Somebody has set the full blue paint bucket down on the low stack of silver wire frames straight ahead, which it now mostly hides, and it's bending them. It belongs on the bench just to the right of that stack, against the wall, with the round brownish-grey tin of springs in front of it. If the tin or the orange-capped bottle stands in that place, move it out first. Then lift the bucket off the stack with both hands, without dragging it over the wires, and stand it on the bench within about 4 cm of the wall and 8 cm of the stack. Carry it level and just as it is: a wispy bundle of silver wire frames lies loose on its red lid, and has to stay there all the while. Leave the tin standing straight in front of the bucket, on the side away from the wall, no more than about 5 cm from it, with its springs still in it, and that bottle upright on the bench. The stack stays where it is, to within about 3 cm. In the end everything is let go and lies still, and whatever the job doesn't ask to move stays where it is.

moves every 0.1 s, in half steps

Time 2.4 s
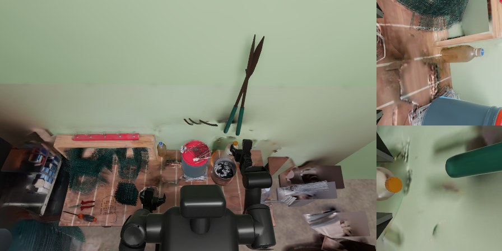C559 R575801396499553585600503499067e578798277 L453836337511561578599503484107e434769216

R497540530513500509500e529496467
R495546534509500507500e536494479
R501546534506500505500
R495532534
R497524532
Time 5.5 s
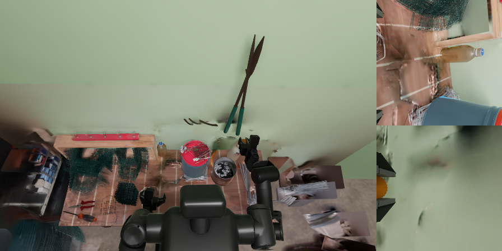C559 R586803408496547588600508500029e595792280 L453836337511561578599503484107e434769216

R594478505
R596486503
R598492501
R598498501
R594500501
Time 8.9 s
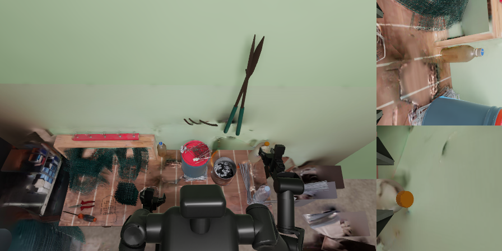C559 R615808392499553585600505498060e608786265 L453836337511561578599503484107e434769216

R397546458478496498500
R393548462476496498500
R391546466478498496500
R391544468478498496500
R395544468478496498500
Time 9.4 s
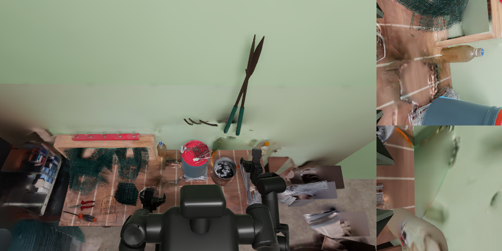C559 R589822382501571571600501498060e597792266 L453836337511561578599503484107e434769216

R400538473482496498500
R425526481488498499500
R447516487492498501500
R478506496e503500508
R492500499e514496505
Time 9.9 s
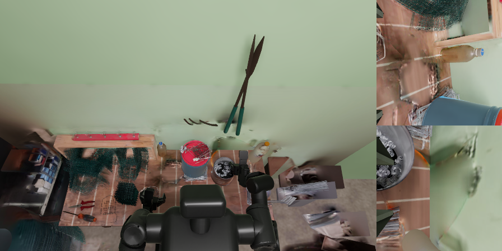C559 R575827378500576565600501500060e588795269 L453836337511561578599503484107e434769216

R506502501
hold
hold
R502510500498500500482
R500518502498500500482
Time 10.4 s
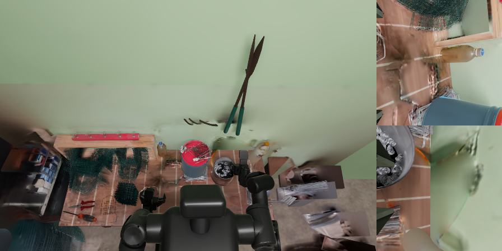C559 R576828378500577564600500499050e590795268 L453836337511561578599503484107e434769216

R498534502500498500487
R498546500e538486485
R499554492e534486485
R501552492
R496536496
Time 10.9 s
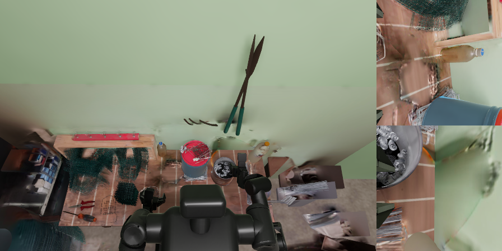C559 R576838379500576565600500500042e595793266 L453836337511561578599503484107e434769216

R498524496
R500512498
R500506496
hold
hold
hold
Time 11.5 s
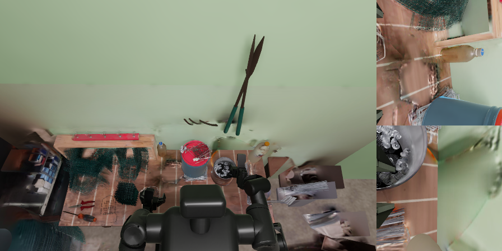C559 R575840378500576565600500500042e595793266 L453836337511561578599503484107e434769216

R500502500500500500460
R500502500500500500460
R500500500500500500470
R500500500500500500490
R500500500500500500493
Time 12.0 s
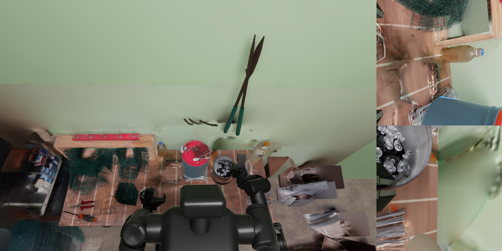C559 R575840378500576565600500500008e595793266 L453836337511561578599503484107e434769216

R500500500500500500493
R500500500500500500493
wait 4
R500494500
R500486500
R499474492
R499462486
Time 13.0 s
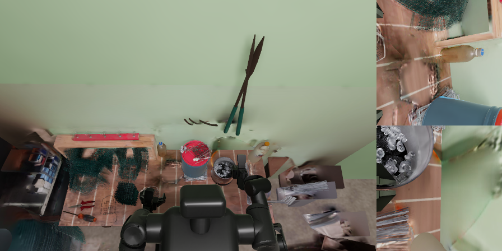C559 R576839375500578562600500501008e595792263 L453836337511561578599503484107e434769216

R500464462
R501470442
R501484420
R500490410
R501496424
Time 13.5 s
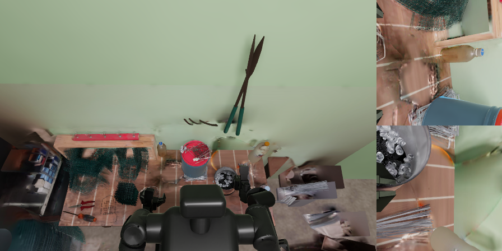C559 R576837357500577563600500500009e597787246 L453836337511561578599503484107e434769216

R502502440
R501508470
R499514488
R496510502
R494508501
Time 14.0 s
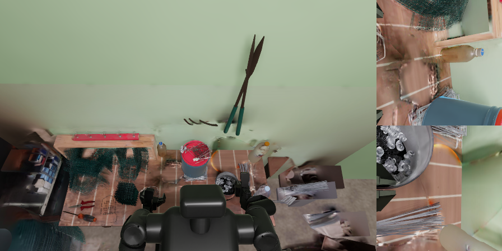C559 R577839351501577564600499500007e598782238 L453836337511561578599503484107e434769216

R494504501
R494502499
R494502499
R494502499
R494502499
R494502499
R494502497
R496502498
R496502500
R496502500
R496502498
R496502498
R496502498
R496502498498500502540
R496500498498500502540
R500492502500500498540 Le473496508
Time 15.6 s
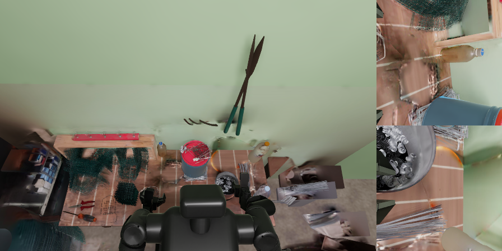C559 R576840351499577564600501500040e598782238 L452836337511561579599503485107e434769216

R504484504502500498540 Le465494509
R502464504502500500540
R504450502500500500540
R493444513504492500533 L507500509500506500500
R484446525506486501520 L516500520500512498500e459510528
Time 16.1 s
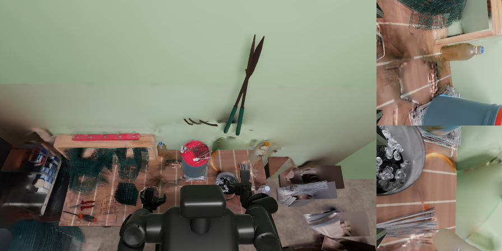C559 R574831351496577564600502505101e600782240 L454836338513561578598502481107e429769219

R464468537510472503509 L534496545502526498500e441526555
R449484549514460505500 L544494562502538498500
R439502549512454505500 L553490579504544496500
R437506552512454505500 L554490585506548497500
R435508552512454505500 L556490588506548499500
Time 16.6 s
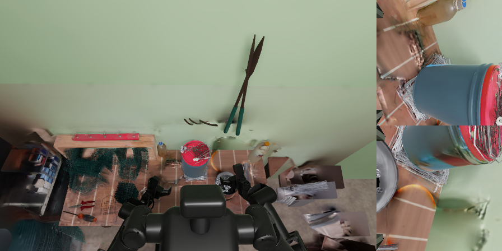C559 R559829363466568565591506541106e613780254 L467835354543559568585499447107e416778240

R435508554512452505500 L554490585504548498500
R437508554512452505500 L556488586504548496500
R438506557514454505500 L552490589506548499500
R436506556514454505500 L554488589506548499500
R434506556512454505500 L552488589506546499500
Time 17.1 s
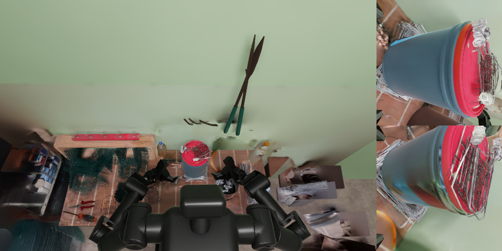C559 R541832375436559549564504577106e617779275 L483834373572555543553498415107e411785271

R440504557512458505500 L548490587506542499500
R443502555511460507500 L545492581504538498500
R460502542510472505500 L528492561504528498500
R475498534506484503500 L516492546504516500500
R488498517502492500500 L502498524502506500500
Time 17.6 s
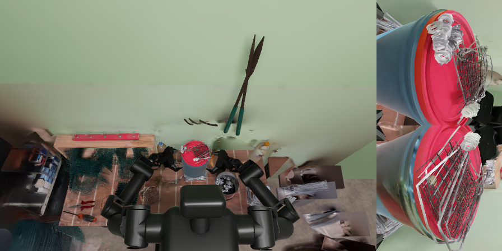C559 R531833383423553534541501591106e611782290 L493833385581553523528499404107e417786294

R495496512 L497496514
R499496506 L489500507
R500496504 L491498505
R500496504 L491498505
R500496504 L491498505
R502496504 L493498505
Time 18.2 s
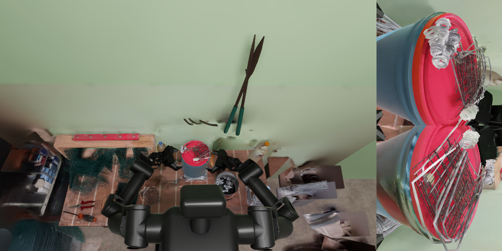C559 R530833384422553533540500592106e611782291 L493833387582553523527500404107e417786295

R500496502 L496500504
hold
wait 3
R496502502 L506500501
R488502501 L512500499
R476502502 L522502498
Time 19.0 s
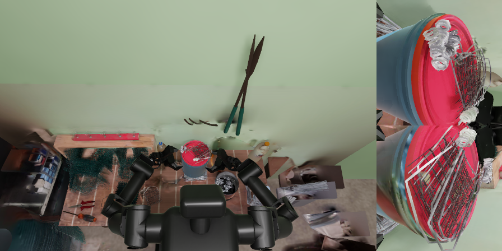C559 R529833385423553534540500591106e610782292 L494833387582553524528500404107e418786296

R468504501 L530502497
R470502501 L530500497
R476502500 L526498498
R482502500 L518498500
R482498500 L518496498
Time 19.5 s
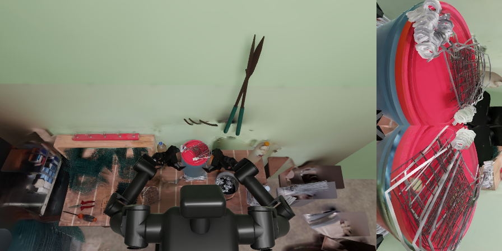C559 R524833385423554534541500591107e607784293 L498833387581553524528500404107e420787296

R486498499 L518498496
R492498499 L508498499
R492498499 L506498499
R492498499 L506498499
R492498499 L506498499
R494498499 L506498499
R494498499 L506498499
R492496499 L504498498
R492496499 L504498498
R494496499 L504498498
R494496499 L504498498
R492496499 L504498498
R492496499 L504498498
R490494499 L508494499
R488492499 L510490497
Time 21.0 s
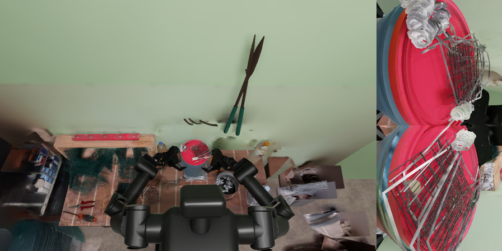C559 R523834385423554534541500591107e607784293 L499833387581553524528500404107e420787296

R486486497 L512484497
R484482497 L514478495
R484476497 L515472493
R484472499 L517466494
R480460498 L521458494
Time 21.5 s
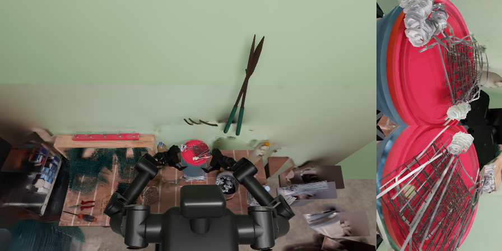C559 R523832384424556534542501591107e607783293 L499831386580555524530499405107e420787296

R478450500506498505500 L523450494502504496500
R476440502505496507500 L523444494505504494500
R474436502505496507500 L525438494505504492500
R484436502505496507500 L533442495505506492500
R494440501505496509500 L543446494503506494500
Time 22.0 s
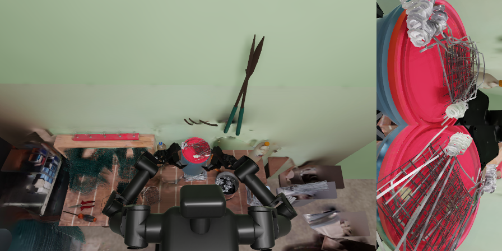C559 R523826384425557534542501591107e609782294 L500824387579556525531500405107e418786297

R514448503505496509500 L563454496503506494500
R530458505505496507500 L579460497505506492500
R546468504505496507500 L595468499505506492500
R554472505505494507500 L604472500503508494500
R562478506503496506500 L611476498503508494500
